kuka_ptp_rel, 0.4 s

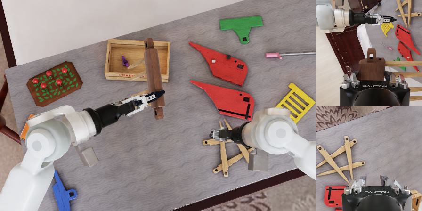R joints 11 13 -40 119 -16 30 -64, 435 -233 244, 30 28 -91, 24 91 35, 37. L joints -3 -54 11 -101 26 -40 43, 529 -72 457, 27 -91 -31, 30 38 -87, 63. Camera 164 15 1458, 32 -8 -95, -25 -97 0

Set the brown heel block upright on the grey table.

R: PTP_REL {A1 -1.75, A2 2.29, A3 -3.05, A4 3.24, A5 -7.11, A6 -2.57, A7 -6.18}
R: GRIP(36.3)
L: PTP_REL {A1 -5.30, A2 3.58, A3 6.39, A4 -3.42, A5 2.50, A6 -0.86, A7 1.53}
L: GRIP(21.7)
